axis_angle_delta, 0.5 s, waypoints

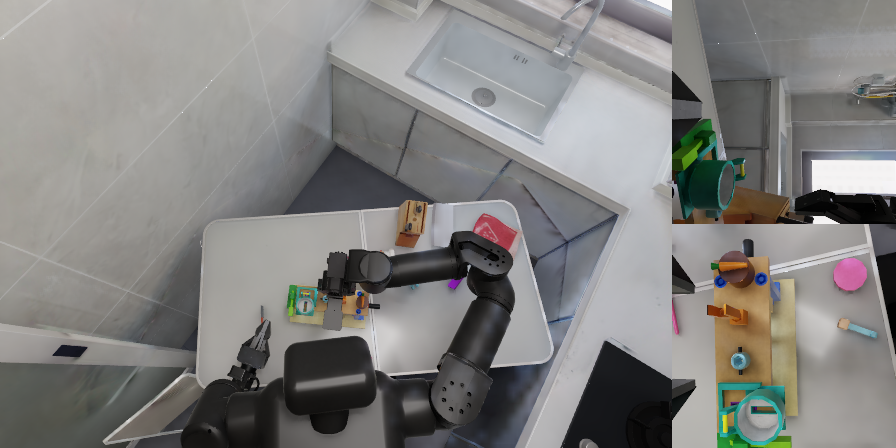R 292 -34 266, 1 1 -100, 19 98 1, 63. L 217 184 183, 91 -41 -2, -41 -91 -2, 0. Camera 76 -20 1373, 35 -2 -93, -8 -100 0

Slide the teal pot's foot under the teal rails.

right position: 0.5 -6.1 0.0; rotation: -0.64 -0.46 -0.61 9.1; gripper: 5.8
left position: -0.4 -5.0 -1.0; rotation: -0.41 -0.16 0.90 0.3
